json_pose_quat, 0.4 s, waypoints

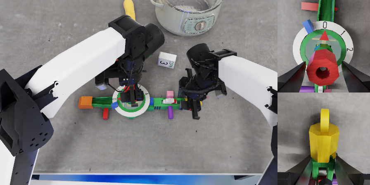R 327 -137 25, -2 26 -97, -100 -3 1, 30. L 321 20 109, 0 0 -100, 99 12 0, 54. Camera 4 -1 706, 46 0 -89, 3 -100 2
{"right": {"position": [0.327, -0.137, 0.025], "rotation": [0.087, -0.712, 0.689, 0.099], "gripper": 0.030}, "left": {"position": [0.321, 0.020, 0.109], "rotation": [0.001, 0.663, 0.749, 0.000], "gripper": 0.054}}

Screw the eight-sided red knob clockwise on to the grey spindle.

{"right": {"gripper": 0.000}, "left": {"position": [0.321, 0.021, 0.112], "rotation": [0.002, 0.598, 0.802, -0.001], "gripper": 0.012}}
